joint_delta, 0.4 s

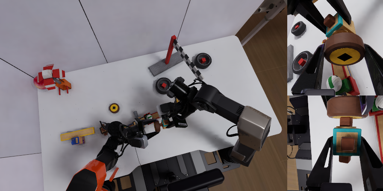R joints 40 114 -107 68 34 -38, 222 -26 145, -24 54 -81, 95 -6 -32, 31. L joints -36 99 -27 -54 -51 48, 221 20 138, 4 -97 -22, -87 7 -49, 51. Camera 177 86 823, 27 -7 -96, -26 -97 0

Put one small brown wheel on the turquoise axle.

R484487555452543467469 L505472492549515558484
